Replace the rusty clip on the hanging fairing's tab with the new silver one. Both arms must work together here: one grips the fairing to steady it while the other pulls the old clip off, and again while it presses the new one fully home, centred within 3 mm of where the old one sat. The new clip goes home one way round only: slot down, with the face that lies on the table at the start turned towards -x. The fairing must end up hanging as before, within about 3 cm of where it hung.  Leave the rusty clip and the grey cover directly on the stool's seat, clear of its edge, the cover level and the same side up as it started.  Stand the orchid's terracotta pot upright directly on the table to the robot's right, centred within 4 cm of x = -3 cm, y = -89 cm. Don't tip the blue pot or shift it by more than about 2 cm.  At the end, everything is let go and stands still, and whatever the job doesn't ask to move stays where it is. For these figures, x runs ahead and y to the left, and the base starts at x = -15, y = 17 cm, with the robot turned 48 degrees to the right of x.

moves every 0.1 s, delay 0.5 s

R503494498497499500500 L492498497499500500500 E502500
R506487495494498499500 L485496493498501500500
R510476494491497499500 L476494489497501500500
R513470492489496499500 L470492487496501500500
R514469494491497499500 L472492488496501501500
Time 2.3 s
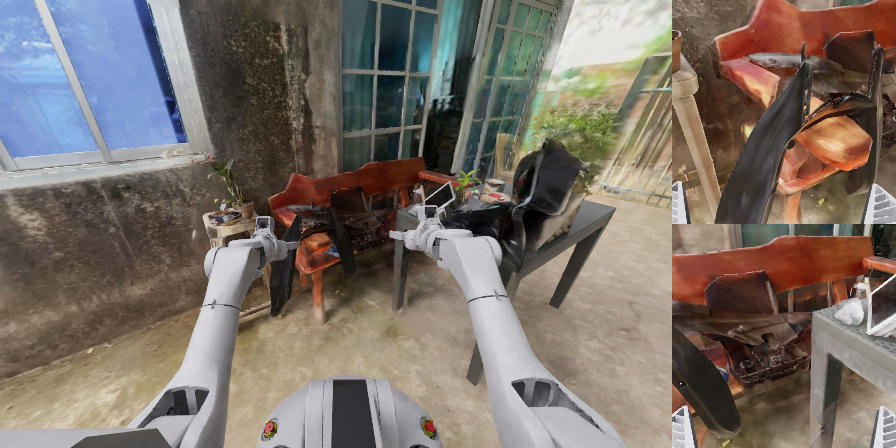C527 R565607448498540592600501502119e557591290 L450616443499545589600498503119e441593287 E500527

R516470493493497499500 L472492488497502501500
R508480497494498500500 L484495492
R518479492489499497500e579457527 L479495491497500500500
R522474489487498497500e582442530 L479495488496501500500
R530465486484498496500e582425533 L470491487497501501500
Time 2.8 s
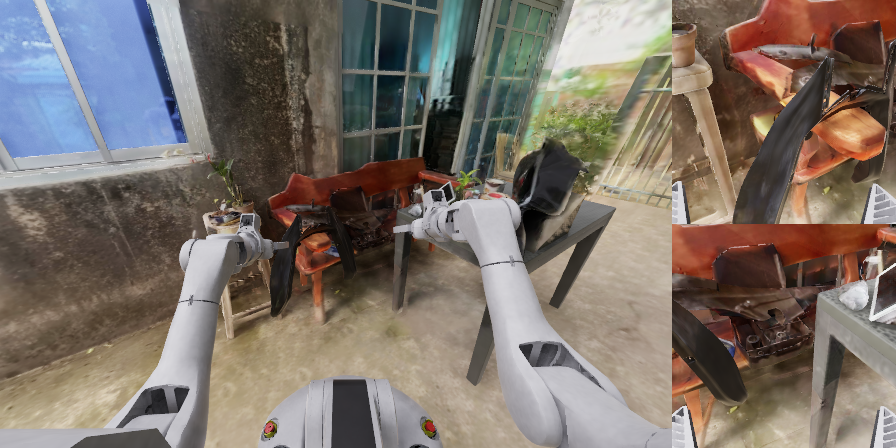C527 R568600444494553584600500507119e563586300 L440613438499549587600499502119e435591286 E500527

R538457483482498496500e578409533 L469491486496502500500
R545452484482499497500e569402530 L469492487496501500500
R545452482484503498500e551411524 L469491488497501501500
R540452483487507498500e531428518 L470491486496502501500
R526459487491508499500e515447513 L470492486496501500500
